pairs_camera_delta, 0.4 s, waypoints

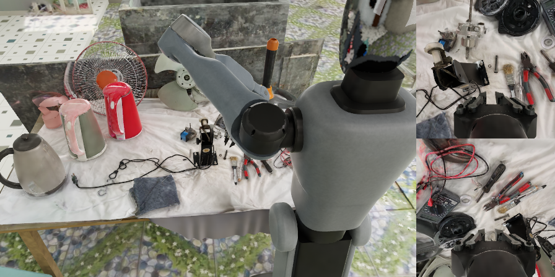R 242 -9 1420, -63 35 69, -59 36 -72, 20. L 82 28 1364, -26 57 78, 94 35 6, 20. Camera 1040, 0 -76 -65

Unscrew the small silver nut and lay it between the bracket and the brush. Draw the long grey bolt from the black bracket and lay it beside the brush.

R: position x=+0 y=+0 z=+0 rotation rx=+0.1 ry=-0.1 rz=+0.0 grip=+1 | L: position x=+1 y=-2 z=-1 rotation rx=+0.1 ry=+0.1 rz=+0.2 grip=+1
